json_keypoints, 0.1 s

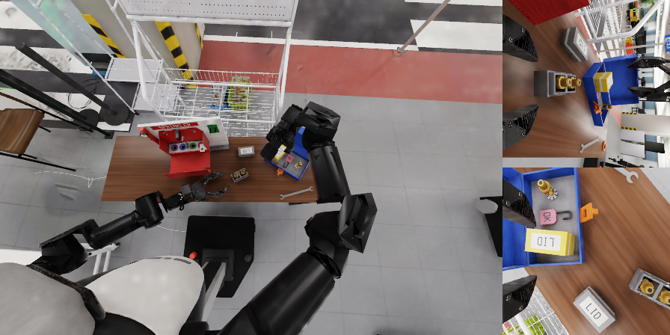R 524 -371 177, 7 -1 -100, 57 82 3, 69. L 373 -126 80, 45 -84 -31, -88 -47 -1, 61. Camera 240 -253 854, 26 0 -97, 2 -100 0
{"right": {"points": [515.3, -368.9, 296.9, 498.3, -406.9, 176.0, 549.1, -334.4, 178.4]}, "left": {"points": [319.1, -25.0, 116.6, 337.2, -144.7, 79.4, 408.8, -106.7, 80.2]}}

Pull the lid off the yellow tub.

{"right": {"points": [518.0, -378.7, 287.2, 496.1, -415.1, 166.6, 550.0, -345.0, 168.1]}, "left": {"points": [319.1, -25.0, 116.9, 336.9, -144.7, 79.6, 408.8, -106.6, 80.3]}}
